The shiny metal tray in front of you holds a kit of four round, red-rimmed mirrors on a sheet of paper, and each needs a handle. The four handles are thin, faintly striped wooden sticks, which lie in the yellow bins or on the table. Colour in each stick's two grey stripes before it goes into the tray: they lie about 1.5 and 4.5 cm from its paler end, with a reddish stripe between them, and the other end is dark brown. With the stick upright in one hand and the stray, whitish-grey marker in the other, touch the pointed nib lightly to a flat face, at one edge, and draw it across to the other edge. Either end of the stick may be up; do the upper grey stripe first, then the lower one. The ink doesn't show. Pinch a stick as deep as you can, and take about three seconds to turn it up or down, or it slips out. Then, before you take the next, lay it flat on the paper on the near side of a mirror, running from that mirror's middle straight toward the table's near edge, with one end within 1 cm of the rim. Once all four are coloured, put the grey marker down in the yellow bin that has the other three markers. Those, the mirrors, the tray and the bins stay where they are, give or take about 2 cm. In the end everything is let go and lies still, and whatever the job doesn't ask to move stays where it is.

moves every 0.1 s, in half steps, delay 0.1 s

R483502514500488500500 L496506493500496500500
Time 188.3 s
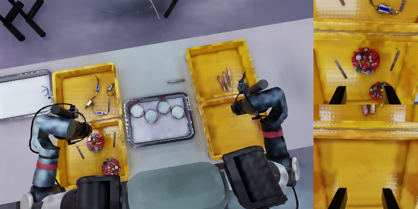C575 R598754311503599511598495518046e610711245 L414755283506600502598494520045e403702219

R467506528501478497500 L493510488498494501500
R443510550502462496493e520478555 L488518479498490501492e483474475
R428512564502452496493e522468575 L485522474499486503492e480466468
R418514574503442494491 L476530458496484505488
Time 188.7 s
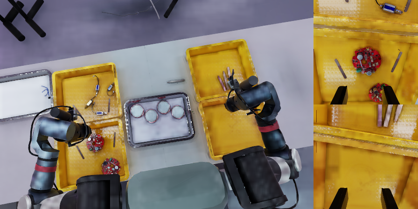C575 R589756318501599512593494537041e611709253 L412757281505600502596494526040e402700216

R406516581503436494494 L479534455498482504492
R401514586505436493492e471478606 L478534453497480502489
R402512587505436493494e462472604 L479534455498480501492e502484460
R406514585504434491492 L477530460499480503492e500482463
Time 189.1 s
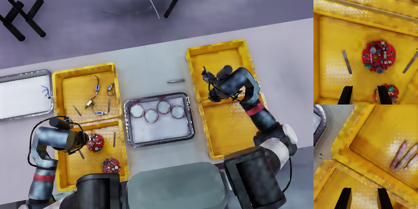C575 R570760334500599515567489574031e606706272 L408764273503600501592497538026e403698208

R400514587505436493494 L476528458498482504495
R400520579507440492492 L480522465497486502500
R406524574507440492495 L484516468498486501500
R420536557505448493500 L486510476499488503500
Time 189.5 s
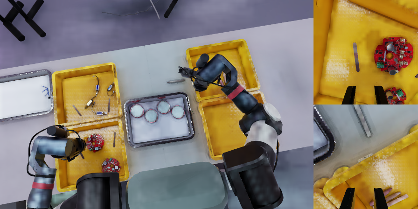C575 R551764351499598518525483595022e593703289 L404769265501600500588499548020e404696201

R432542546505456493500 L489510476499490503500
R448544530503464494500 L492506486
R456538523502470496500 L494506490500496500500
R470528517502478496500 L495502496
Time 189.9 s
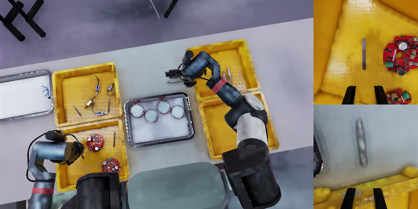C575 R539773359497598520494480598021e580701296 L402771261500600500585500553020e405696198

R476520511501484497500e478484517
R488508507501492497500e492484514
R500500504
hold
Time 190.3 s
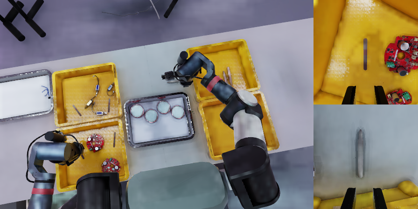C575 R534776361497598520485479597021e575700298 L401771261500600500584500554020e405696198

hold
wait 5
R495512498498502501500 L496520509
R486524496496504500500 L491538517
R477536492493504499500 L490554524
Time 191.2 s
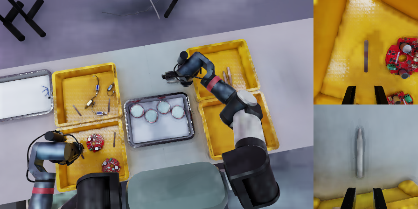C575 R535778361497598520486480597021e574700298 L400773262500600500584500554020e405697199

R473540492494504501500 L488560527
R480540497 L493556520
R488538502e458488508 L498550513
R492528502e466486510 L501540506
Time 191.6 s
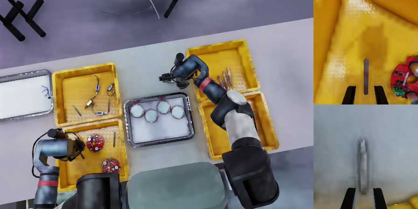C575 R531785360498599517488483598021e566700298 L398784265500600500584500554020e407701204

R498520504 L502532503
R497510502 L502516503
R495502498 L504504502
R496498500
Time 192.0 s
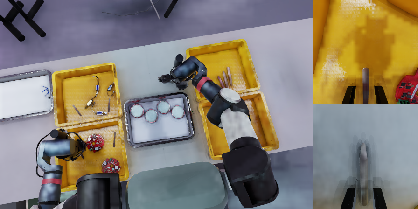C575 R531790361498599517488483598021e561699299 L398790266500600500584500554020e408704206

hold
hold
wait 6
R499502498500500500493 L500502500
R499502498500500500493
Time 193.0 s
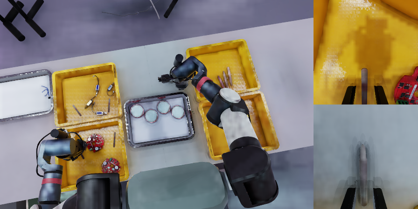C575 R530790361497599517488483598019e561699299 L399790266500600500584500554020e408704206

R502504499500500500495 L500504500
R502504499 L499504498
R500504500 L500504500
R500504500 L498504501
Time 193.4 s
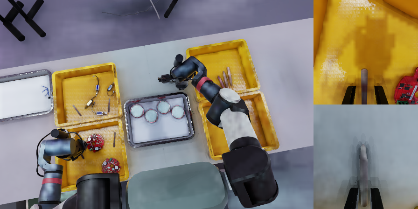C575 R531790361498599517488483598013e560698299 L399790266500600500584500554020e408705206

R498504501 L498504501
Re492488507 L500504500
Re493488508 L500504500
R506502503 L500506500
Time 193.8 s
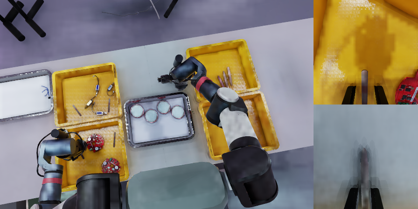C575 R530791360497599516488483598013e559698300 L399791266500600500584500554020e409705206

R500500500 L500500500
R500500500
L500498500
hold
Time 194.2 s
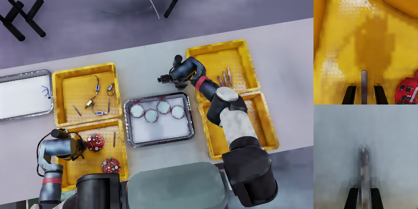C575 R530791361498599517488483598013e559697300 L399791266500600500584500554019e409705207

hold
R502500499 L498500497
R505500502 L498500497
R505504502 L496502498
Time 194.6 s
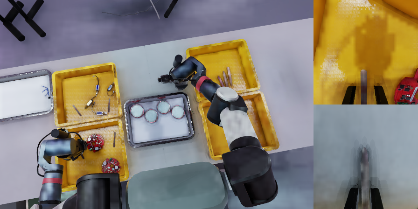C575 R530791361497599517488483598013e559697300 L399791266500600500584500554019e409705206

R504506502 L497504499
R500504500
hold
R501504497
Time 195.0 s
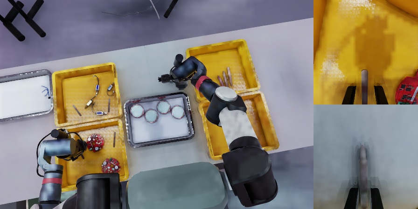C575 R531791361497599517488483598013e558697300 L399791266500600500584500554019e409705206

R501504497
R501504497
R501504497
R501504497
R501504497
R501504497500500500486 L497502499500500500480
R501504497500500500486 L498502501500500500480
R501504497500500500491 L499502498500500500491
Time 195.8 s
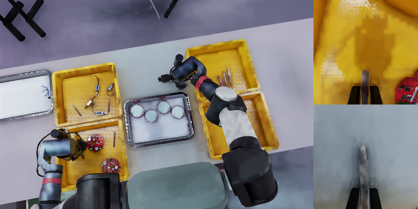C575 R530791361497599517488483598010e559697300 L399791266500600500584500554008e409705206

R501504497500500500491 L499502498500500500493
R501504497500500500491 L499502498500500500493
R502504496 L499502498500500500493
R502494496 L499486498
R502486496 L499468498
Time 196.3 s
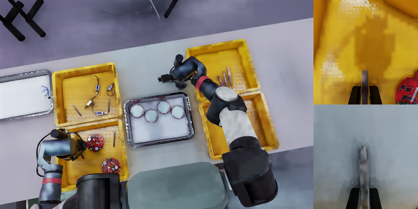C575 R530791361497598517488483598010e560697300 L398791266500600500584500554007e408704206

R503470501 L500438500
R503460501 L500418500
R505448502 L516412512502496495493
R508440498e547468517 L535414521503490489493
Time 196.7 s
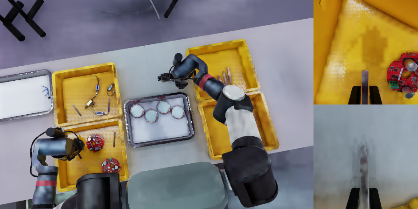C575 R530784361497599517488483598010e567695302 L399778266501600500584499555007e406700204

R512430493502500503491e570466513 L566432539506484478493
R516426491505500509491 L583450549507478471493
R522428483508502514491 L593458555507476468493
R526432474510504517491 L592460556506476469493
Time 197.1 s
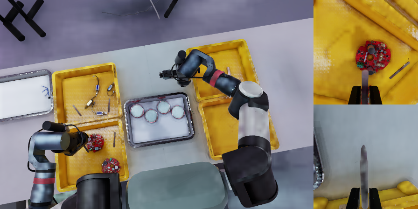C575 R531770359492598519490480597010e581690303 L413766273517598504574484566007e405701207

R530434472510504517491 L592462556502478467493e502514536
R530436472510502517491 L592462556502478467493e500510537
R527434471510502517491 L585464553500478468493
R527434471510504517491 L587464552499480466493
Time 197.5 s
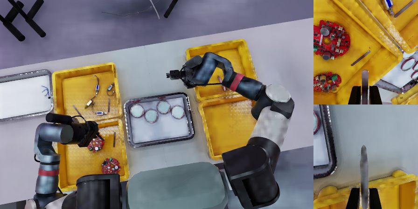C575 R536756353480594526495472596010e599685298 L431758284538592510555469577007e406705214

R523434471511504519491 L586466550498480464493
R522434469511502519491 L586466550496480465493e515520535
R500444468510502522491e552482457 L583468549495480464493e515518535
R480454468510504522491e537498463 L579468550495482466493
